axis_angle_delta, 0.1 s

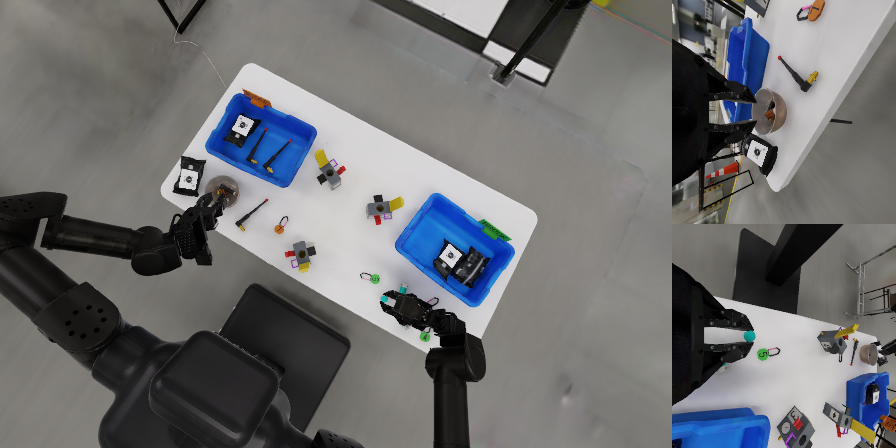R 330 -237 59, -7 57 -82, 99 12 0, 21. L 325 393 92, 57 34 -75, -52 86 -1, 33. Camera 292 -82 1152, 15 9 -98, 52 -85 0

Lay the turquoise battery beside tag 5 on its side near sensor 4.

right position: 0.0 0.9 1.5; rotation: 0.09 -0.83 0.55 9.1; gripper: 0.0
left position: 0.0 0.0 0.0
